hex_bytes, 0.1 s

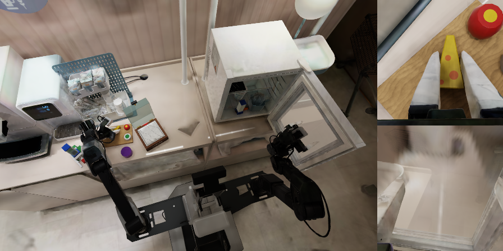R 547 820 357, 91 5 42, 42 -1 -91, 98. L -446 1100 499, 37 71 60, 85 -1 -52, 26. Camera 1136, 0 90 43, 100 0 0

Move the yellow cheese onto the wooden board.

8008008008008008000007FC7FF8028097EF7EAC72
